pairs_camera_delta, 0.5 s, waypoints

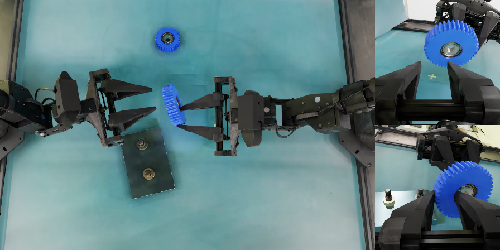R -6 -14 664, -98 2 19, -2 -100 3, 25. L -85 -50 676, 97 -21 12, 23 95 -22, 34. Camera 805, 3 -22 -98

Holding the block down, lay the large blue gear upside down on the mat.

R: position x=+10 y=+0 z=-3 rotation rx=-6.3 ry=-7.4 rz=+4.3 grip=-25 | L: position x=+15 y=-11 z=-7 rotation rx=+0.9 ry=+1.6 rz=+0.6 grip=+2
